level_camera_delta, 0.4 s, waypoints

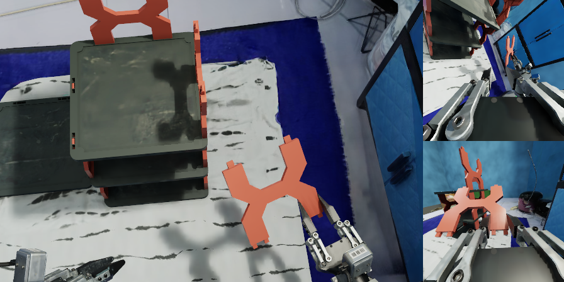R 178 916 243, -43 1 90, 90 1 43, 35. L -152 824 125, 70 48 53, 67 -69 -25, 31. Camera 1188, 0 93 37, 100 0 0

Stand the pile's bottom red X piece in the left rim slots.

R357458479507459517465 L500500500500500500501
